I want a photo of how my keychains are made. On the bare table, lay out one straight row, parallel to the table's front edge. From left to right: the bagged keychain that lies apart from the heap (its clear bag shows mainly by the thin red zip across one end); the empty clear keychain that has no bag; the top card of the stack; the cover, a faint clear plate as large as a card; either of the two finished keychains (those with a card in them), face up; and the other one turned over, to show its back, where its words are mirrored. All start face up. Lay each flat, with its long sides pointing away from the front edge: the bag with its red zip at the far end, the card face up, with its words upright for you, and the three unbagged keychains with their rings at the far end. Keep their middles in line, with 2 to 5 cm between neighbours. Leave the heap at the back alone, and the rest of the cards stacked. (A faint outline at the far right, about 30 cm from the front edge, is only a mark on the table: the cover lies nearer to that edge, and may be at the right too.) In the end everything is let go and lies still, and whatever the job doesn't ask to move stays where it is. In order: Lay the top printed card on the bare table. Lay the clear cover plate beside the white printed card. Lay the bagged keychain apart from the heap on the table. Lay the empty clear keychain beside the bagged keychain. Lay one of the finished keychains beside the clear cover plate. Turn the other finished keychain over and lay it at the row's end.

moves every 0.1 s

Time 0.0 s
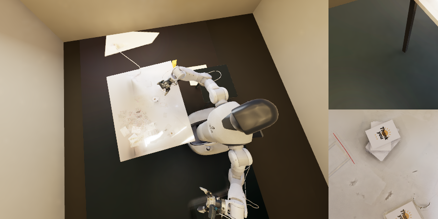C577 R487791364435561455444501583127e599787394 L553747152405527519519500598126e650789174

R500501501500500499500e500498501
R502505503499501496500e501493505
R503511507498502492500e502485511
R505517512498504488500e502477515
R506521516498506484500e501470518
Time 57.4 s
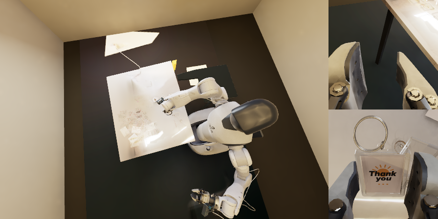C577 R508800317501600500578499563042e568687329 L545754159406517529525476594027e661785174

L471526526523505501500e487515510
L468528530524505500500e486517511
L466530537526505499500e484518513
L465530543527505499500e483518515
L464532551527506498500e481518516
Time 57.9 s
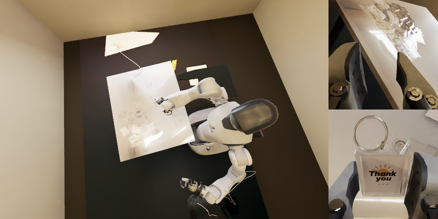C577 R508800317501600500578499563042e568687329 L530766174408503539531442575027e654792180

L463532558526507496500e478517516
L463531565526508494500e476516516
L465529573525509494500e476515517
L469528580523509493500e476514518
L473527587521510491500e476513519
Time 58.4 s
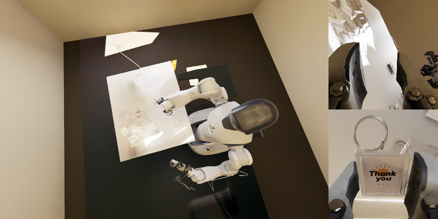C577 R508800317501600500578499563042e568687329 L511783210414490550529411534027e642801189

L479524593518511490500e475511519
L485520596516511490500e475509519
L492517598513512490500e476508519
L499516597510512490500e477506518
L505513594508512491500e478505517
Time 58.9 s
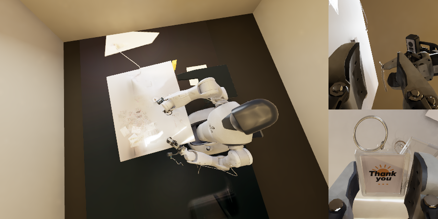C577 R508800317501600500578499563042e568687329 L505793257422492562515401507027e631805198

L512512590506512492500e480504517
L516510583504511492500e482502515
L519509574502510493500e483501513
L520507565501509495500e485501512
L520506555500508496500e488500511
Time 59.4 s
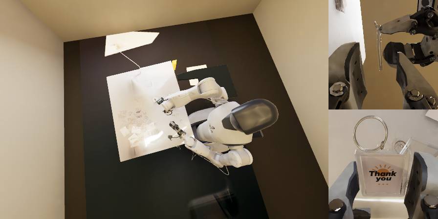C577 R508800317501600500578499563042e568687329 L512797291431497573504400500027e623806204

L518505544499507497500e490500509
L514503531499505498500e492500506
L508501519500503499500e495500503
L503500509e497500502
L501500503
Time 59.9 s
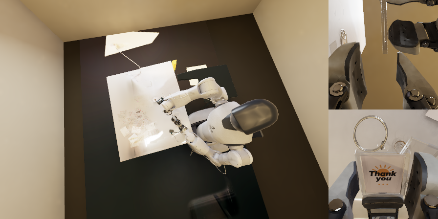C577 R508800317501600500578499563042e568687329 L518799304436500577501400500027e620806207

L500499502
L500499502
L500499502
L500499502
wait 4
L496499507
L492498511
L493498509
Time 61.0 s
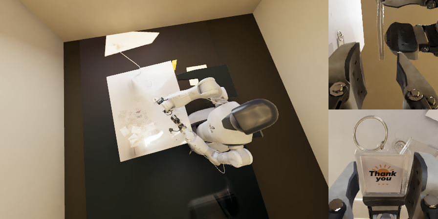C577 R508800317501600500578499563042e568687329 L516798307437499578501400500027e618806209

Re502501489 L493500507
Re502501487 L493501507
R500501502 L494500506
L495501505
L495501504
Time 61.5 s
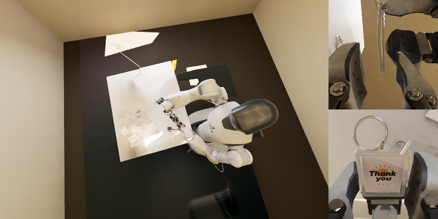C577 R508799317501600500578499563042e569687326 L513799310437499578501400500027e615805212

L496500503
L496500503
L496500504
Re501501493 L496500503
Re501501493 L498500501500500500474
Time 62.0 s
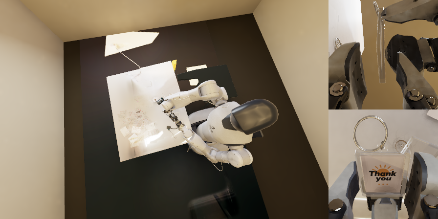C577 R508800317501600499578499563042e569687325 L512799312437499578501400500027e613805214

L499500500500500500474
L500500500500500500487
hold
hold
hold
R500500500500500500535
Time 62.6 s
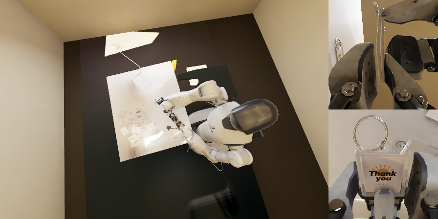C577 R508800317501600500578499563046e569687324 L512799312437500578501400500005e613805214

R500500500500500500535
R500500500500500500526
R500500500500500500508
hold
hold
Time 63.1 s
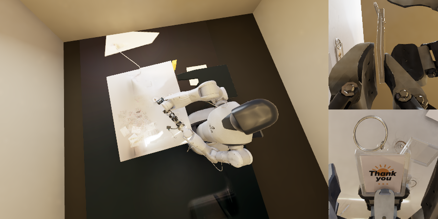C577 R508800317501600500578499563076e569687324 L512799312437500578501400500005e612805213

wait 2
L500500500486500517496
L500500500472500535496
L500499500467500541496
L501499501467501541496
L502499502467501540496
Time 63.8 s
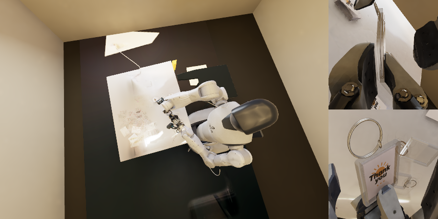C577 R508800317501600500578499563076e569687324 L511799312436500577557433547005e604800204

L502499501467501540496
L502499501468501540496
L501499501468501540496
L502500501467501540496
L501500500467501541496
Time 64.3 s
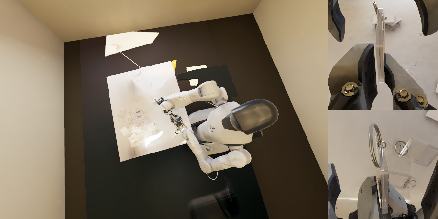C577 R508800317501600500578499563076e569687324 L511799312437499578575523561005e592790195

L501501501467501540496
L501502501467500540496
L501501500467500540496
L500501499467501540496
L500500499467501540496
